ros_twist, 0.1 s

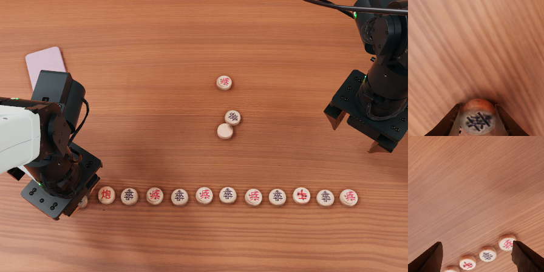R 306 -203 84, -1 0 -100, -60 -80 0, 57. L 224 225 13, -1 1 -100, 84 -54 -2, 23. Camera -7 20 707, 44 1 -90, 1 -100 0

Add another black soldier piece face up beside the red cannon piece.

right_twist: {linear: {x: 0.000, y: 0.000, z: 0.000}, angular: {x: 0.00, y: 0.00, z: 0.00}}
right_gripper: {position: 0.058}
left_twist: {linear: {x: -0.003, y: 0.001, z: 0.000}, angular: {x: 0.00, y: 0.00, z: 0.00}}
left_gripper: {position: 0.000}
